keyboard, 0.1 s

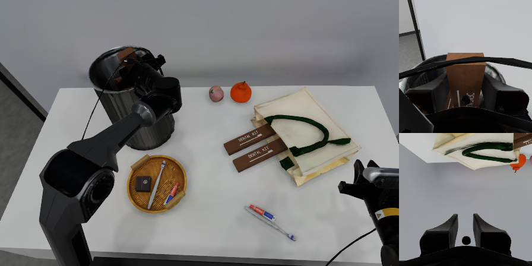R 343 580 262, 12 31 94, -99 -1 13, 22. L -231 489 557, -57 23 79, 80 -6 60, 44. Camera 851, -6 84 54, 100 8 0

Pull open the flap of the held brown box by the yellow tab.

L> z20
